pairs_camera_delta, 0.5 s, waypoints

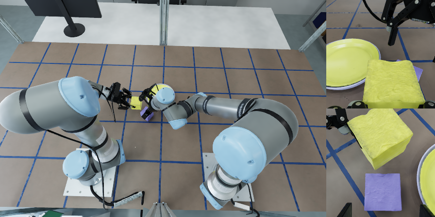R -82 15 1009, -29 25 92, 62 -69 38, 88. L -176 -35 1027, 84 30 46, -6 88 -47, 52. Camera 996, 2 -47 -88

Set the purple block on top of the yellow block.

R: position x=+0 y=+0 z=+0 rotation rx=+0.0 ry=+0.1 rz=-0.1 | L: position x=+0 y=-19 z=-37 rotation rx=+0.2 ry=-0.1 rz=+0.0 grip=-41
